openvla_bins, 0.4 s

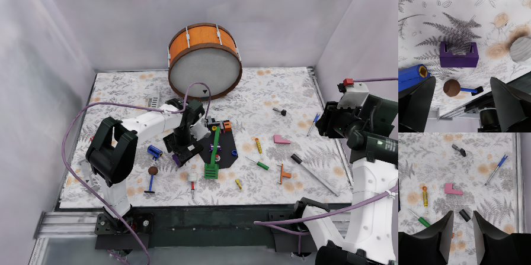R 390 -31 697, 0 -41 91, 100 -2 -1, 25. L -87 93 866, 1 58 82, 58 66 -47, 76. Camera 853, -2 -51 -86

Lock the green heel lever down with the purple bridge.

128 128 128 128 128 128 72 128 128 129 128 128 129 217
